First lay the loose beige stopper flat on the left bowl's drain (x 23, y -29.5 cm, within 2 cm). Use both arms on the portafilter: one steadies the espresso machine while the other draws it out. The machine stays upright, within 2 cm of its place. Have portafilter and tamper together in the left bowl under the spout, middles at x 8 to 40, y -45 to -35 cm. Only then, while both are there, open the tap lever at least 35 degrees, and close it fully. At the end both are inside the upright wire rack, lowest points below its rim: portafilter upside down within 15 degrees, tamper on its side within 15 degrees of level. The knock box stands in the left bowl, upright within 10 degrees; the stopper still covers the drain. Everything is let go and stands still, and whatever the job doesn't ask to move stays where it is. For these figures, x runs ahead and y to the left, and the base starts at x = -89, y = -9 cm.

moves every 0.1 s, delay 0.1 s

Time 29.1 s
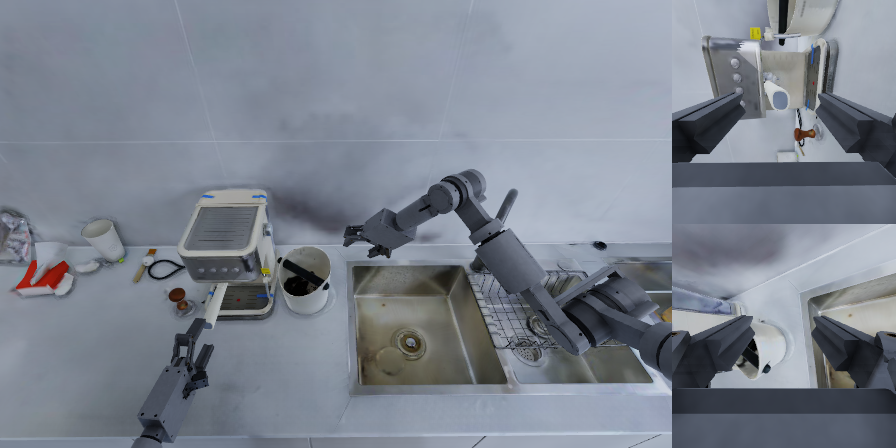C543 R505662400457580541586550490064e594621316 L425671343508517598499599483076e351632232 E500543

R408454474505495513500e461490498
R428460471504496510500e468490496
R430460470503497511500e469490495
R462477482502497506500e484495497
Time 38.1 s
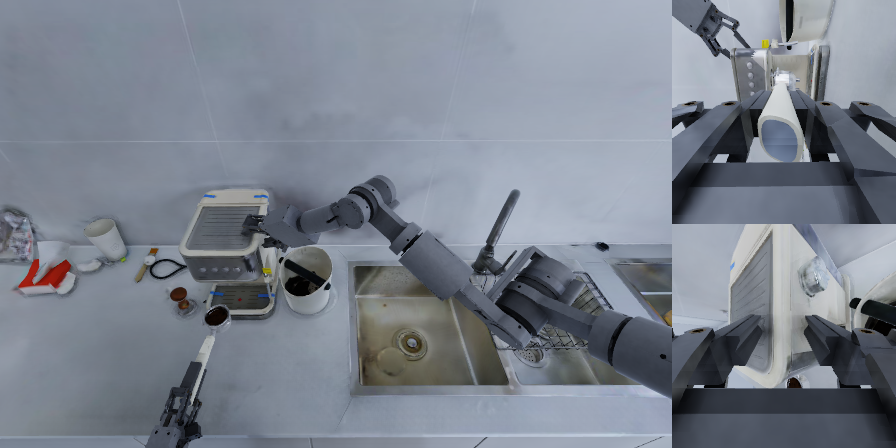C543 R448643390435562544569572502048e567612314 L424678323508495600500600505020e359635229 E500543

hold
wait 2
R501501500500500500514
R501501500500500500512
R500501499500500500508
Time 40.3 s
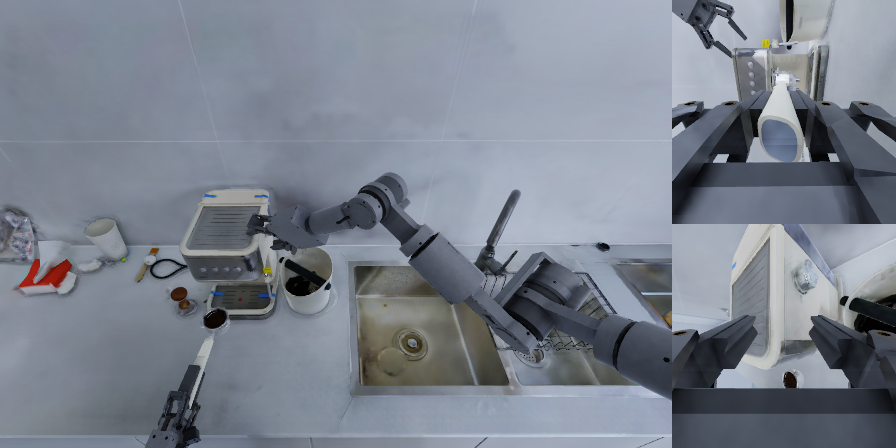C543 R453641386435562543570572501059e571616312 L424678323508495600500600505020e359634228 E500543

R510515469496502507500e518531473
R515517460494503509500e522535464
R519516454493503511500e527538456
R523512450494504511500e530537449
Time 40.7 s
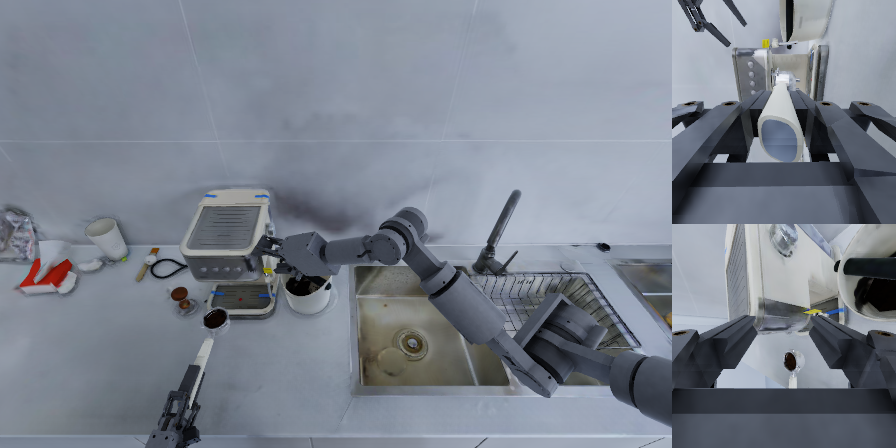C543 R458646371429557541560580494059e579628300 L424678323508495600500600505020e359634228 E500543

R528507447493505511500e532533443
R530502446493505511500e532528440
R531497448493506511500e532522438
R531493452494505510500e529515440
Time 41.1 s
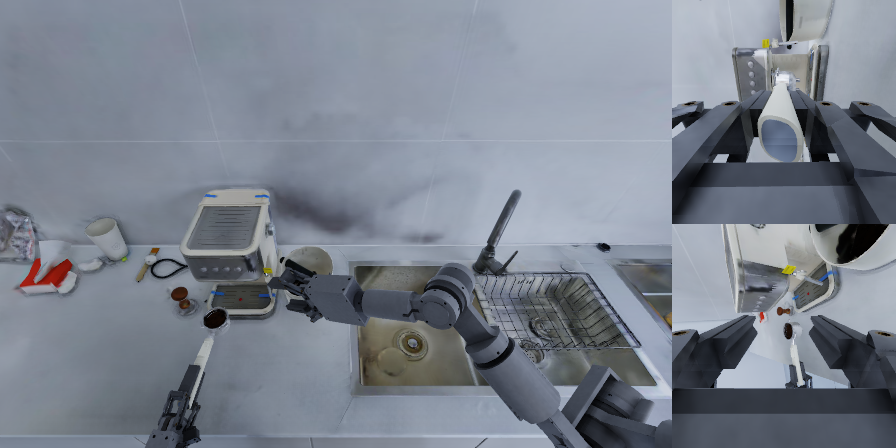C543 R470647348423548542544588481059e593641276 L424678323508495600500600505020e359634228 E500543

R530491458495505509500e526510445
R525490465496505507500e522505455
R519491474497503505500e515502467
R511494485498501503500e508500481
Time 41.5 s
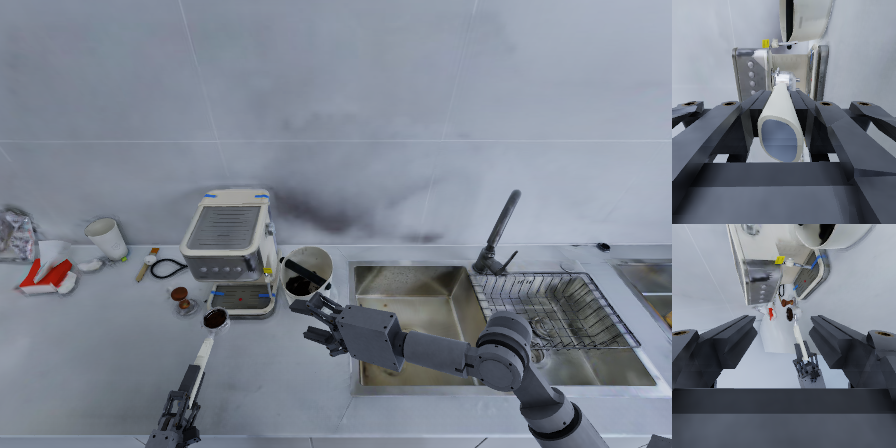C543 R481642332420541544531591472059e603646256 L424678323508495600500600505020e359634228 E500543

R504499495e503500493
hold
hold
hold
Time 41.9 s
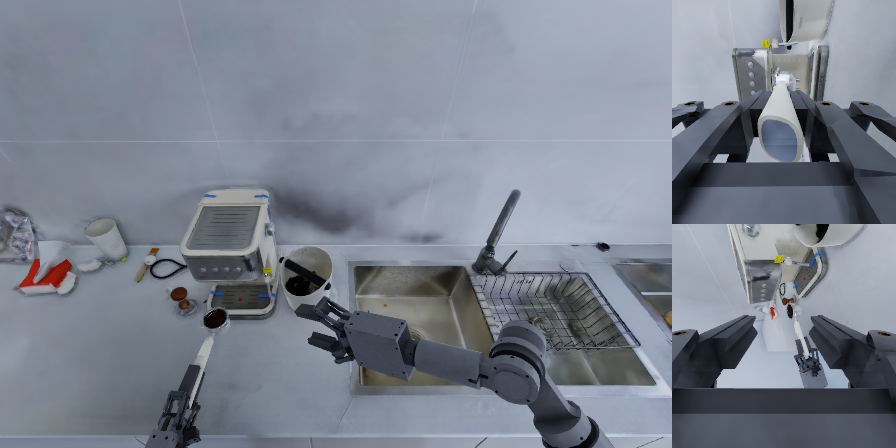C543 R483641330420540544529591471059e605646251 L424678323508495600500600505020e359634228 E500543

hold
L503499500499499496490e503501498
L514496499496498486490e509502496
L528492499493498474490e516504493
L539487499490498464490e521504490
L547481498488497456490e526504488
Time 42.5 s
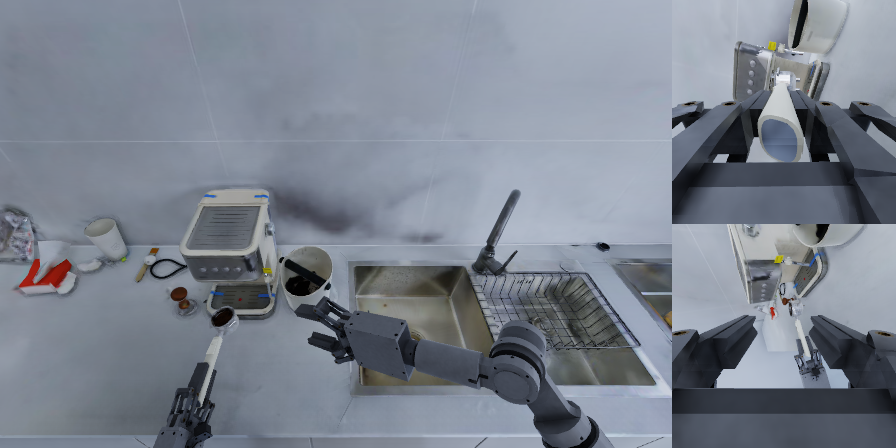C543 R483641330420540544529591471059e605646251 L432675323505501600529596498020e364635226 E500543

L553475498487496450490e531504488
L556469499486496447490e534503488
L555463499487495446490e534501487
L550460499487495448490e534500488
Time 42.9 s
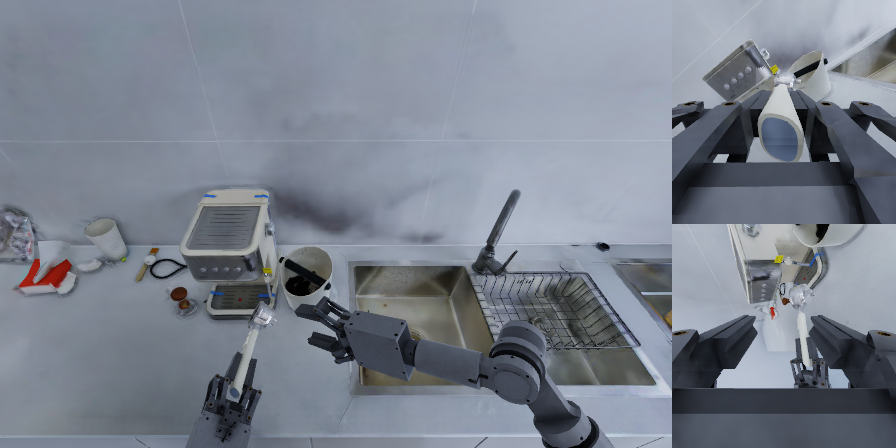C543 R483641330420540544529591471059e605646251 L455662323506517598589544487020e377637221 E500543

L544459500488496453490e529499490
L535462501491496460490e526498492
L525470501493497470490e519498494
L514482500496499483490e511499496
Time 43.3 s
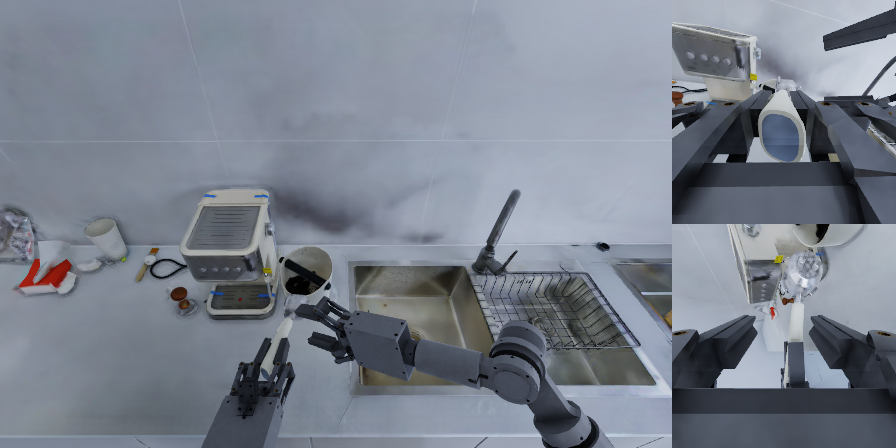C543 R483641330420540544529591471059e605646251 L472645323514525596597477492020e389636217 E500543

L506494500499500494490e504500498
hold
hold
hold
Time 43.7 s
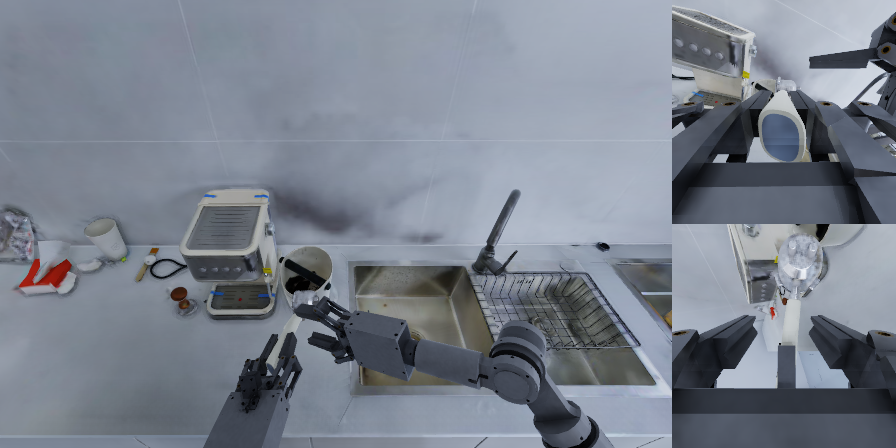C543 R483641330420540544529591471059e604646252 L475642323516526595594468493020e391636216 E500543

hold
R493508504498501500500e492500500
R479522512493503501500e479499505
R476523513492503501500e477499507
R488510506496501500500e488499504
R497501501
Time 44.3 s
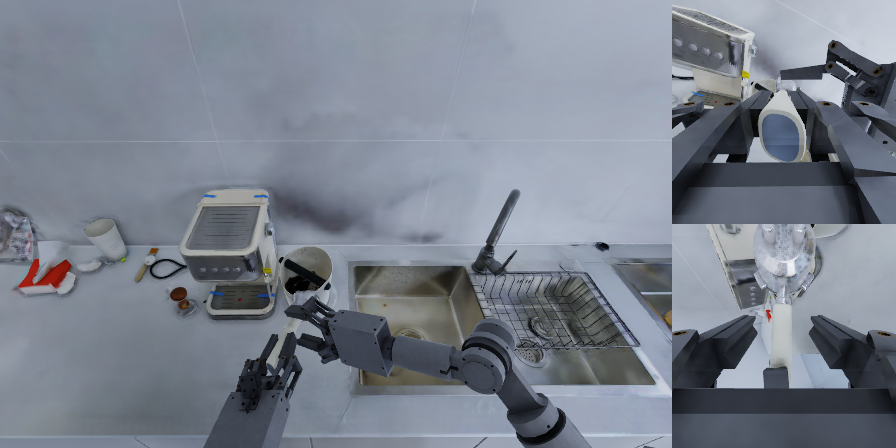C543 R477649333421543543528588462059e598645253 L475642323516526595594467493020e391636216 E500543

hold
hold
hold
R501501500500500500460
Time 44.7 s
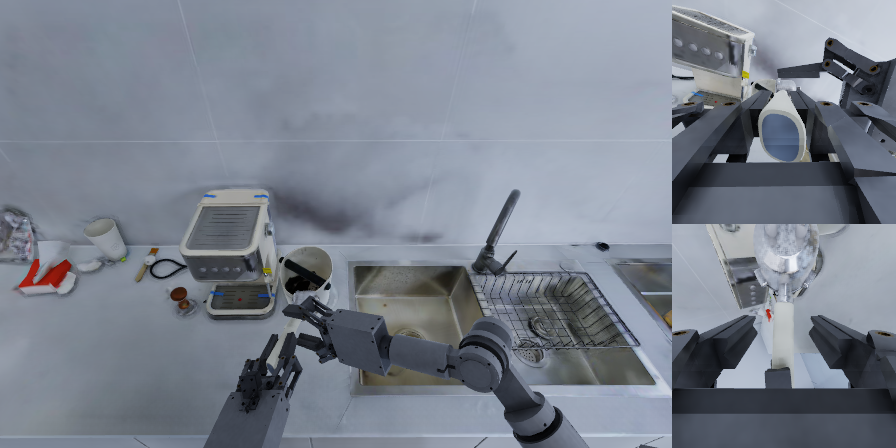C543 R476649333421543543528588462059e598645253 L475642323516526595594467493020e391636216 E500543

R501501500500500500460
R500500500500500500460
R500500500500500500472
R500501500500500500479
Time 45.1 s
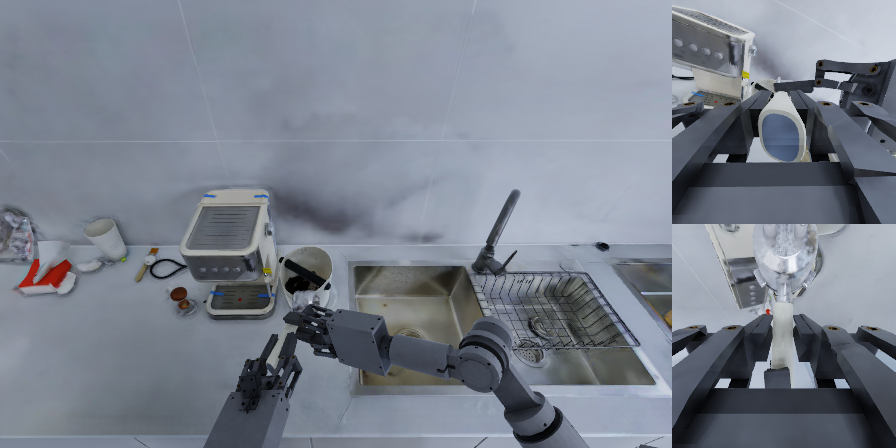C543 R476649333421543543528588462022e598645253 L475642323516526595594467493020e391636216 E500543

R500500500500500500479
R500500500500500500479
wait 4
L500500500500500500540
L500500500500500500540
L500500500500500500540
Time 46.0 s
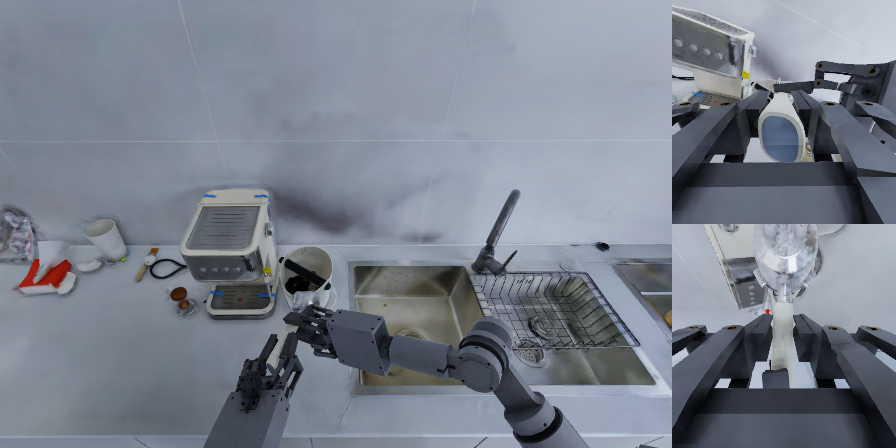C543 R476649333421544543528588462022e598645253 L475642323516526595594467493034e391636216 E500543

L500500500499500500521
L499500500499500500505
hold
hold
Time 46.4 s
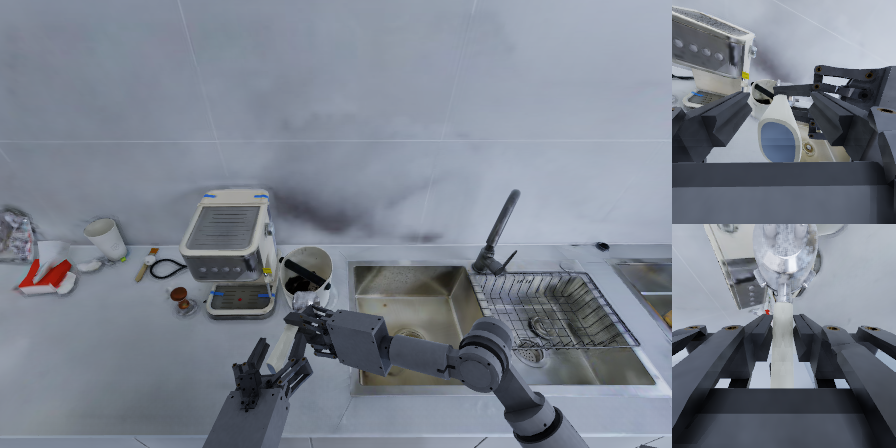C543 R476649333421544543528588462022e598645253 L475641323516526595594467493064e391635214 E500543

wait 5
L497497480e494495489
L491486443e484484469
L489483438e483480465
L494493470e491489482
L498500494
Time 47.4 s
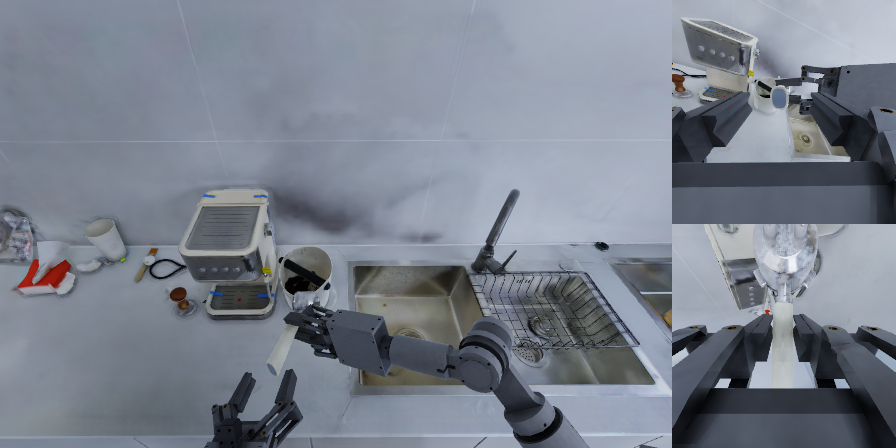C543 R476649333421544543528588462022e598645253 L473637304516527595594467493064e387630206 E500543

hold
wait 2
R507507507501501497490e500500499
R526523527505503489490e499500500
R552542549507505480490e497499503
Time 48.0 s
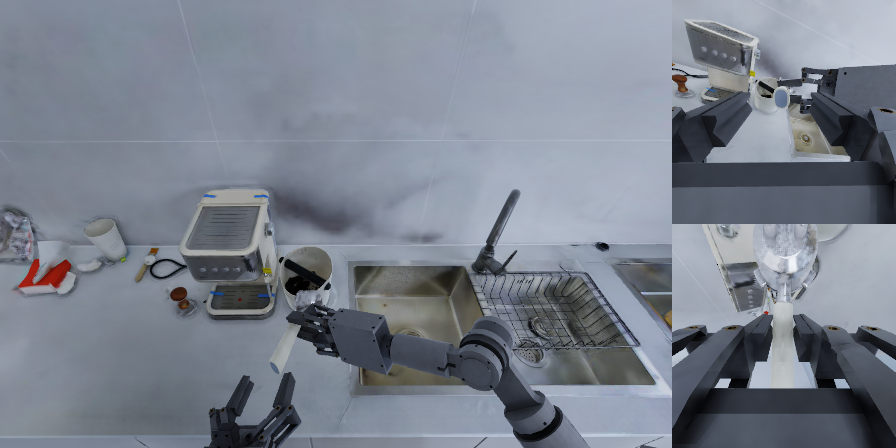C543 R479652337424546545531588463022e597645253 L472637304516527595594467493064e386630205 E500543

R577557560507506472490e496499505
R597565559505506467490e496499506
R609565548500505466490e496499507
R611561532496504468490e496499508
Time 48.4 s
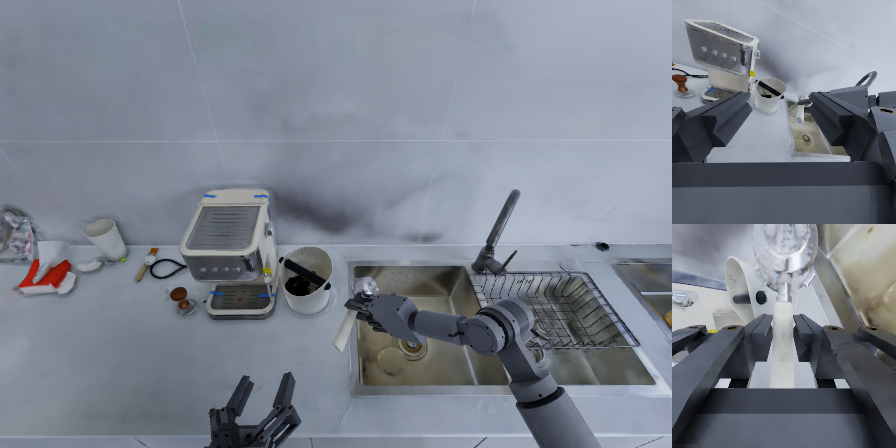C543 R516677361454570555565569467022e596645255 L472637304516527595594467493064e386630205 E500543

R601551516493503473490e497499506
R580538504492502480490e497499506
R548521499494501488490e498499504
R517507499498500496490e499500502
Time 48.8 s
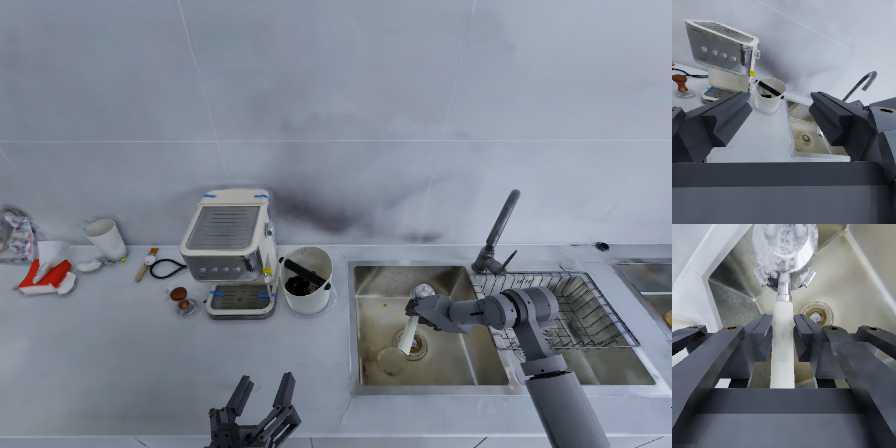C543 R555697367484586549584538460022e595644258 L472637304516527595594467493064e386630205 E500543

R502501500
hold
hold
hold
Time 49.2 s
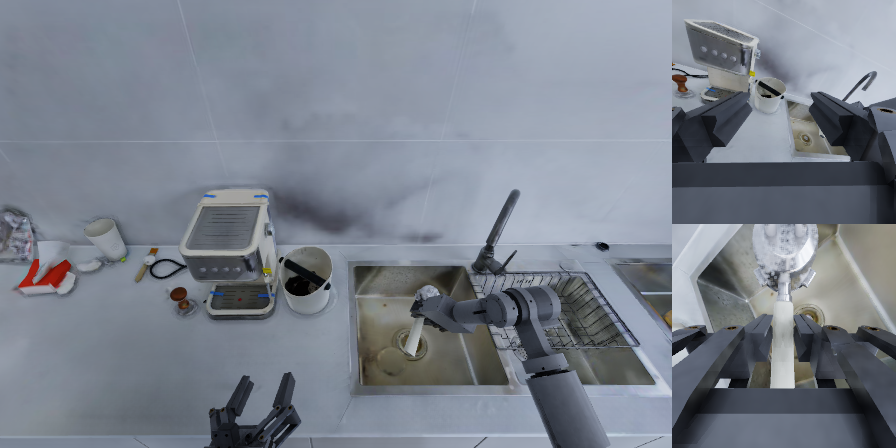C543 R557697367486587548584536460022e595644258 L472637304516527595594467493064e386630205 E500543

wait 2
R501504502500500499490e499500503
R506513508499501497490e500500508
R512525516498501495490e500499515
R518535522498500493490e501499520
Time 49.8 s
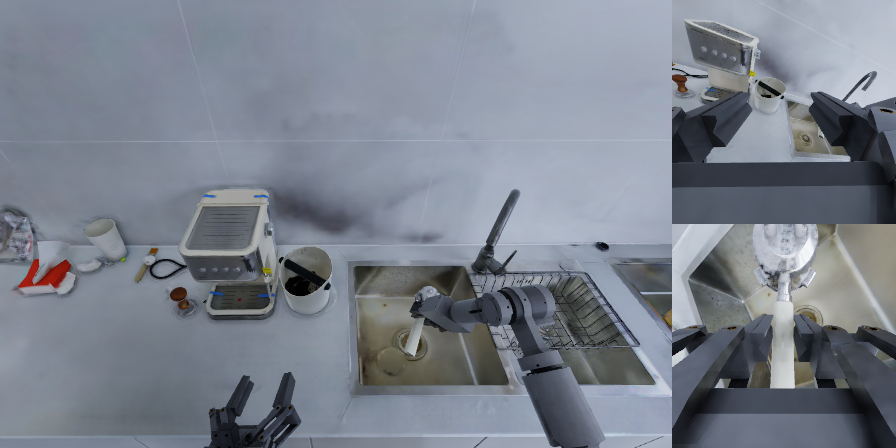C543 R558702369488588547585533460022e594644260 L472637304516527595594467493064e386630205 E500543

R523541525498500491490e502498523
R528544526498499490490e503497526
R530545524498499490490e503496528
R531544521497498490490e502495529
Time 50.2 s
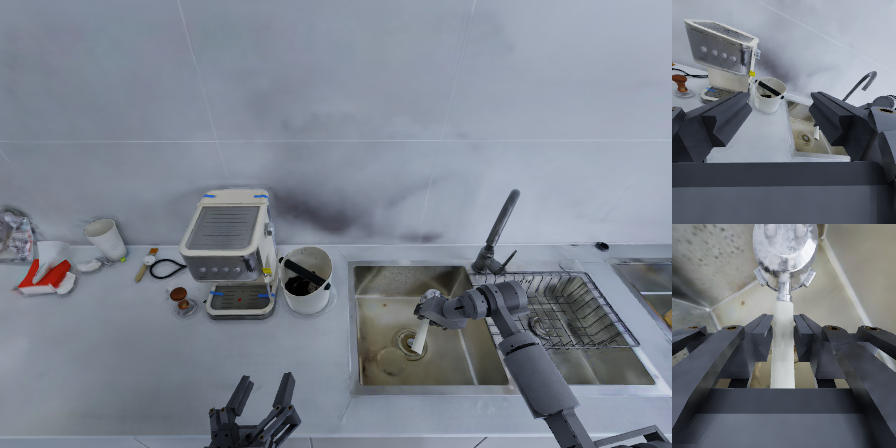C543 R568720379500590544589519459022e595643270 L472637304516527595594467493064e386630205 E500543

R530540518497497490490e502494528
R527534514498498491490e502494525
R523527510498498493490e501494521
R517520507498498495490e501495516
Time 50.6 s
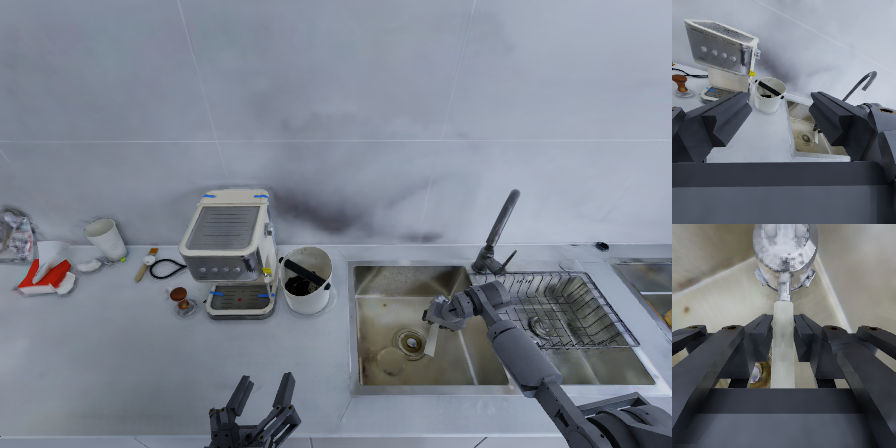C543 R581738386512591540592505462022e596640281 L472637304516527595594467493064e386630205 E500543

R510511505499499497490e501497511
R504504502e500499504
hold
hold
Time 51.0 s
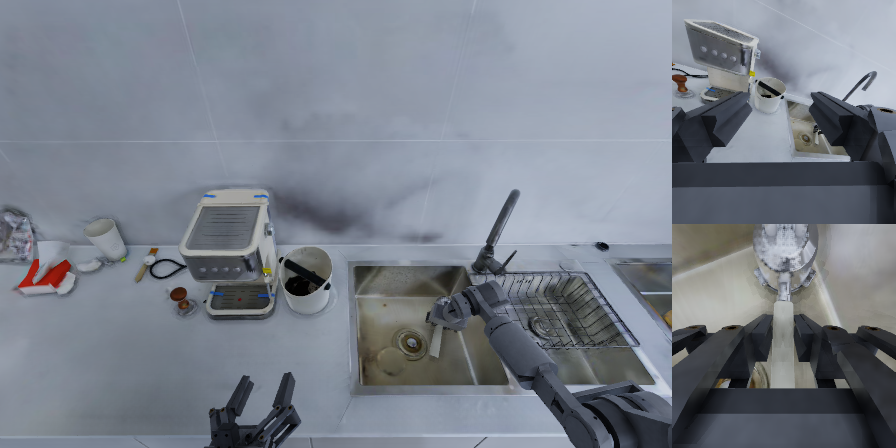C543 R585742387515591539593501463022e596639285 L472637304516527595594467493064e386630205 E500543

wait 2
R500504500e500500502
R500512500e499498505
R500514500e499498506
R500507501e500499504
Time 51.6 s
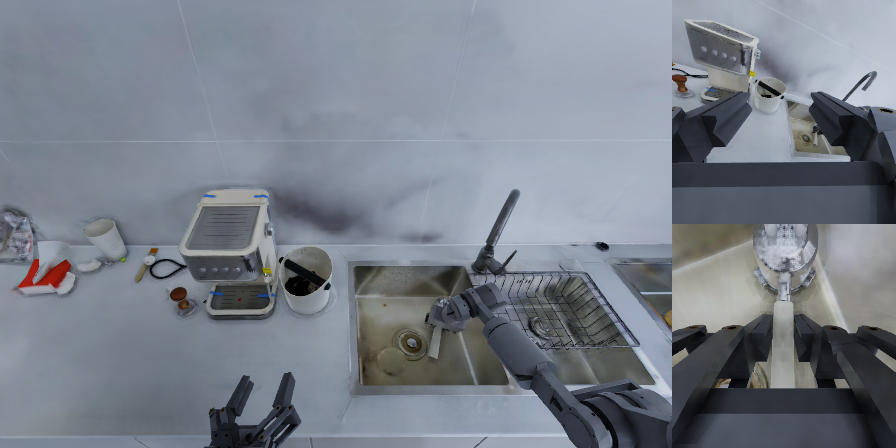C543 R584745387514591539593501463022e596639286 L472637304516527595594467493064e386630205 E500543

hold
hold
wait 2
R500500500500500500528
R500500500500500500528
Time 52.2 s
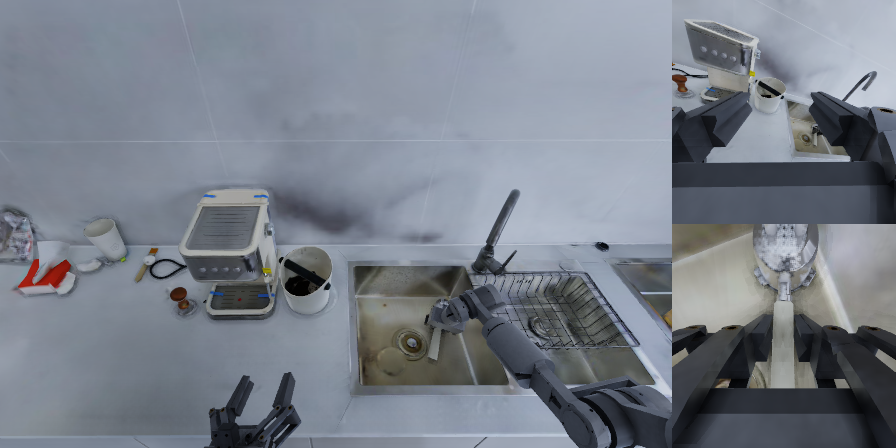C543 R585746387515591539593501463023e596638287 L472637304516527595594467493064e386630205 E500543

R500500500500500500525
R500500500500500500508
hold
hold
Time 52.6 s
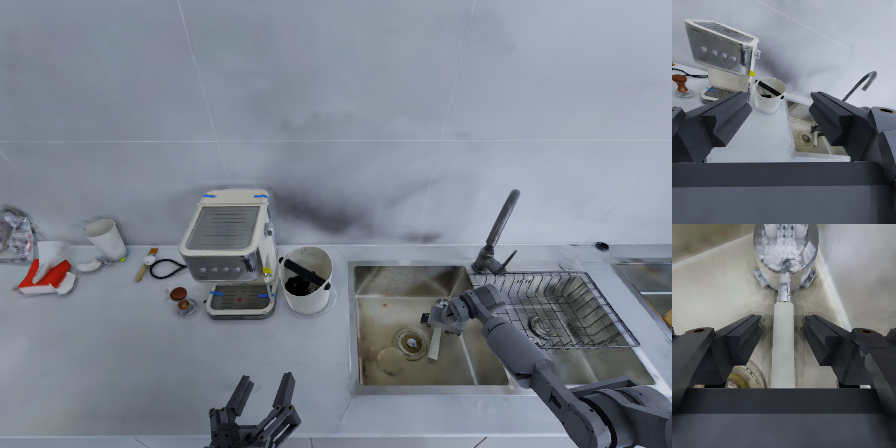C543 R585746388515591539593501463048e596638287 L472637304516527595594467493064e386630205 E500543

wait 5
R499494501500502502500e502501500
R494477505499506508500e507501499
R485458507498508515500e513502499
R475442506499507519500e517503498
R468435500499503520500e518503497
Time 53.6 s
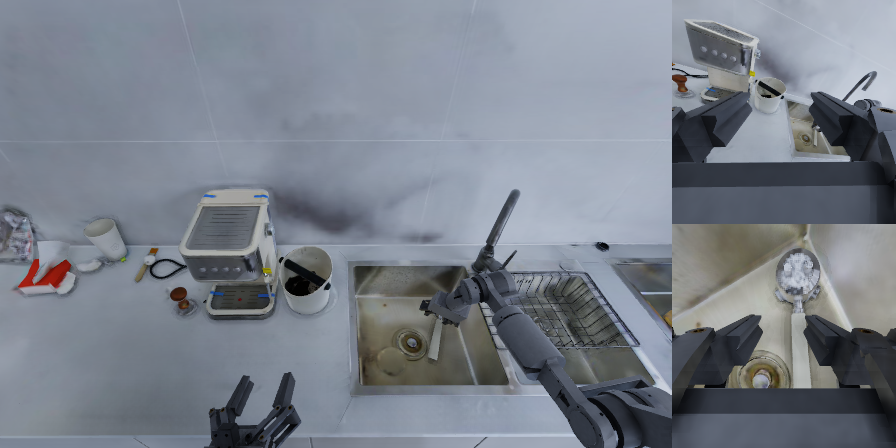C543 R579731390503593537588515455048e600639287 L472637304516527595594467493064e386630205 E500543

R469441495499499518500e515502498
R479461494499498511500e510501499
R492486496499499504500e504500500
R499498499
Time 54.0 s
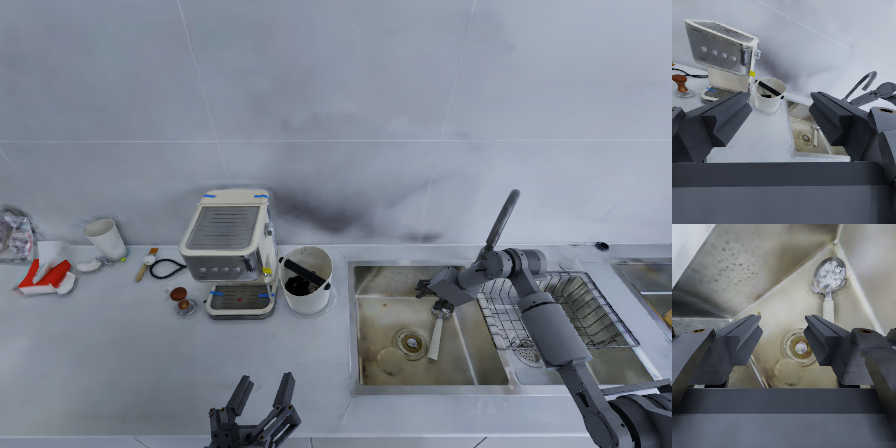C543 R568711389483592536583533455048e605639286 L472637304516527595594467493064e386630205 E500543

hold
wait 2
R484500493498501504500e494501498
R442495476493504516500e479501493
R394483454485506530500e461500487
